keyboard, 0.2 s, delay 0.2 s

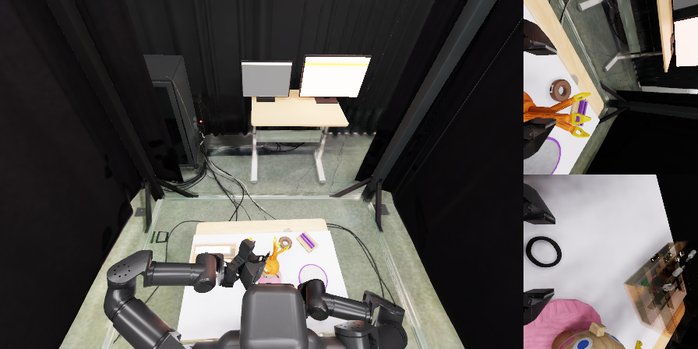R 30 1154 287, -60 73 32, 46 0 89, 73. L 19 961 450, 56 43 71, 79 0 -62, 75. Camera 1211, 2 73 68, 100 -2 0

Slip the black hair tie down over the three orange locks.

R> a1 f2 s1
